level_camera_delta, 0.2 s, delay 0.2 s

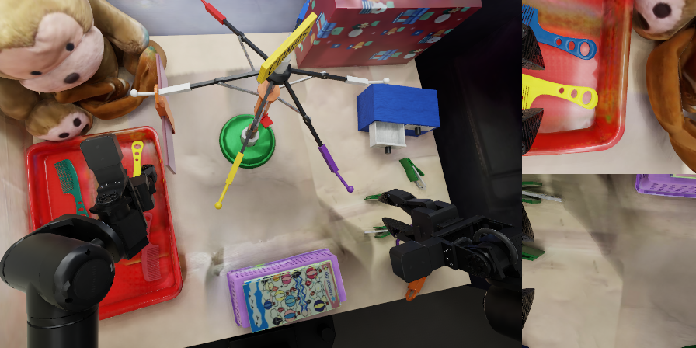R 378 590 42, -9 95 29, -31 -30 90, 43. L -172 683 130, -16 84 52, 96 0 29, 34. Camera 731, 17 97 18, 99 -17 0

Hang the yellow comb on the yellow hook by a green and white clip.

R549568455473519477499 L500500500500500500501
